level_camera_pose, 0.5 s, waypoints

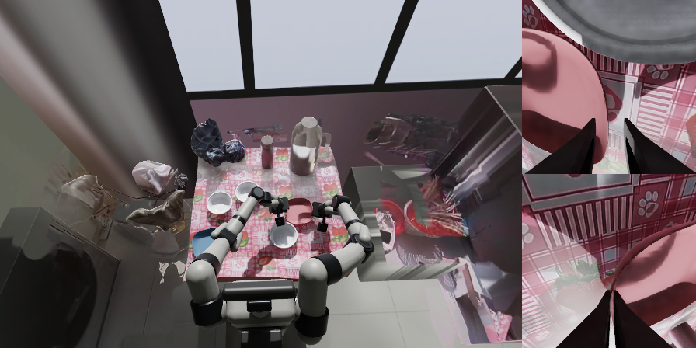R 236 1310 641, -37 90 23, -93 -38 2, 3. L 86 1310 655, 37 93 8, -93 37 -5, 24. Camera 1347, -2 83 56, 100 3 0
R559828410463590523407462502003 L521827414537593508407537495024

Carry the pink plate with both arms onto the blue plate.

R559827411463590524407462501000 L522828414538592508408538495000
